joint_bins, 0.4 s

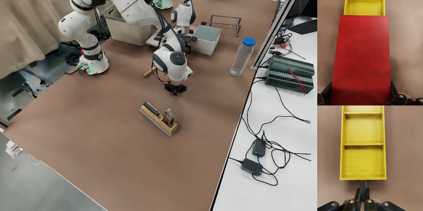R joints -4 34 1 -109 18 136 -126, 599 -506 32, -9 23 -97, 94 34 0, 9. L joints -56 63 1 -68 -17 155 28, 480 -176 19, 14 -40 -91, -94 -35 1, 79. Camera 862 -1147 851, -31 50 -81, 88 48 -3

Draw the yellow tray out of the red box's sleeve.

129 128 127 128 129 128 128 0 128 128 128 128 128 128 128 111
